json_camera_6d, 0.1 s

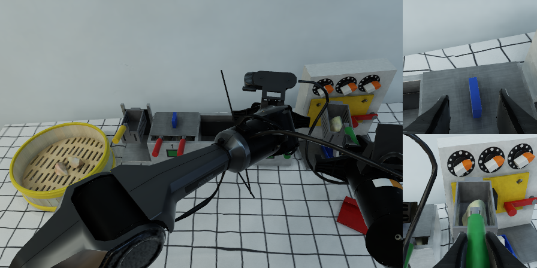R 254 12 495, 16 -52 84, 99 8 -14, 13. L 147 -44 638, 19 -18 97, 98 10 -17, 32. Camera 564, -5 -71 -70
{"right": {"position": [0.254, 0.012, 0.495], "rotation": [-0.005, -0.852, -0.523, 0.987, 0.078, -0.137], "gripper": 0.013}, "left": {"position": [0.147, -0.044, 0.638], "rotation": [0.068, -0.979, -0.190, 0.980, 0.102, -0.170], "gripper": 0.032}}

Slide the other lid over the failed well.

{"right": {"position": [0.256, 0.010, 0.493], "rotation": [-0.005, -0.846, -0.534, 0.986, 0.083, -0.142], "gripper": 0.000}, "left": {"position": [0.147, -0.039, 0.641], "rotation": [0.072, -0.981, -0.182, 0.980, 0.104, -0.171], "gripper": 0.032}}
